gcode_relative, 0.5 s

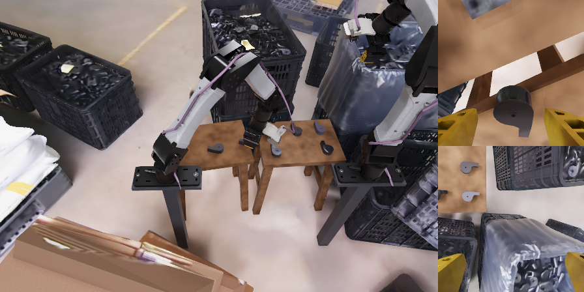R 331 -303 780, 36 23 -90, 91 12 40, 88. L 245 18 434, 9 14 -99, -92 39 -2, 58. Camera -521 161 1332, 63 -1 -78, -2 -100 0

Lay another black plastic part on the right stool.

T1 G91 G1 X0.0 Y0.0 Z0.0 A0.0 B0.0 C0.0 S88.9
T2 G91 G1 X0.1 Y-0.6 Z0.3 A0.0 B0.0 C0.0 S57.8
